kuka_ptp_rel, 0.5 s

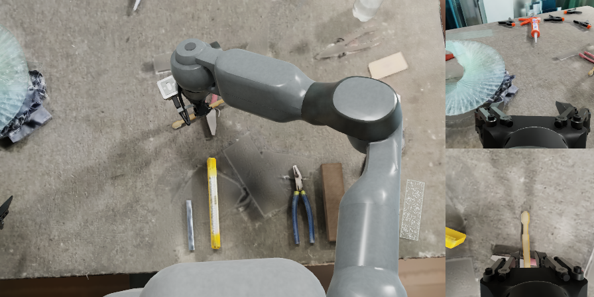R joints 16 75 -77 70 13 -34 -62, 501 10 45, -1 3 -100, 93 38 0, 27. L joints 97 -67 -88 -116 -7 29 71, 298 442 215, 74 -32 -59, -40 -92 0, 89. Camera 112 -31 1311, 22 -1 -97, -6 -100 0

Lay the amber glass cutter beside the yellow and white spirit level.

R: PTP_REL {A1 -1.89, A2 0.85, A3 -0.34, A4 -2.16, A5 -0.39, A6 1.33, A7 1.24}
R: GRIP(0.0)
